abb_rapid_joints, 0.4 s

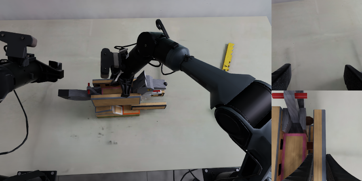R joints 37 117 -91 30 54 -70, 321 52 142, 0 50 -87, 100 5 3, 16. L joints -10 70 -47 -1 31 1, 324 243 234, 68 -12 -72, -18 -98 -1, 74. Camera 4 0 717, 44 -3 -90, -2 -100 2
T_ROB_R: MoveAbsJ [37.3,117.0,-90.8,29.8,54.3,-69.9], vmax, fine, tool0;
T_ROB_R: g_MoveTo 15.6;
T_ROB_L: MoveAbsJ [-9.7,69.7,-47.3,-0.7,30.7,0.8], vmax, fine, tool0;
T_ROB_L: g_MoveTo 73.6;

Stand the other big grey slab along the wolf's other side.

T_ROB_R: MoveAbsJ [37.1,118.4,-93.4,30.0,56.9,-69.2], vmax, fine, tool0;
T_ROB_R: g_MoveTo 0.0;
T_ROB_L: g_MoveTo 74.5;
